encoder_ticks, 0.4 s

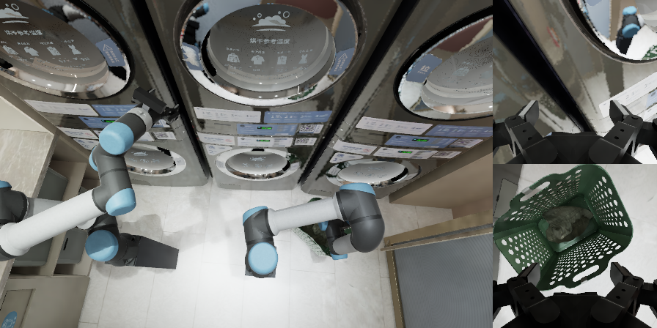R joints -257 -25 116 -180 -90 -6, 238 -764 528, 0 0 -100, -95 -32 0, 85. L joints -243 -108 99 -124 -48 -12, 469 55 1390, 83 -16 -54, -38 -86 -33, 85. Camera -64 -263 2198, 37 3 -93, 8 -100 0
-877,1765,3363,-5,1026,1982,85,-718,817,3173,635,1496,1912,85

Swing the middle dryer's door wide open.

-877,1765,3363,-5,1026,1982,85,-893,858,3093,472,1683,1780,85
